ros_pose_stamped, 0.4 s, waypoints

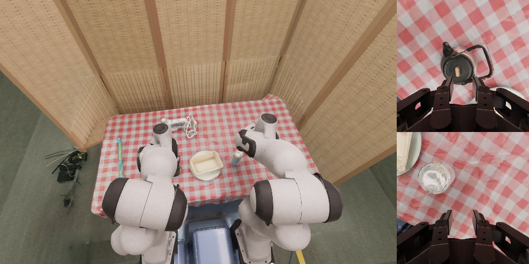R 384 -289 178, 0 0 -100, 57 -82 0, 32. L 381 179 147, 3 -3 -100, 87 -50 4, 30. Camera -144 36 1212, 55 -2 -83, -4 -100 -1
right_pose: {position: {x: 0.3842, y: -0.2885, z: 0.1784}, orientation: {x: -0.954, y: -0.299, z: 0.001, w: 0.001}}
right_gripper: {position: 0.0315}
left_pose: {position: {x: 0.3810, y: 0.1788, z: 0.1467}, orientation: {x: 0.866, y: 0.500, z: 0.005, w: 0.021}}
left_gripper: {position: 0.0301}

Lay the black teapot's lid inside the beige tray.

right_pose: {position: {x: 0.3844, y: -0.2884, z: 0.1785}, orientation: {x: -0.954, y: -0.299, z: 0.001, w: 0.001}}
right_gripper: {position: 0.0320}
left_pose: {position: {x: 0.3737, y: 0.1838, z: 0.1482}, orientation: {x: 0.862, y: 0.508, z: 0.000, w: 0.001}}
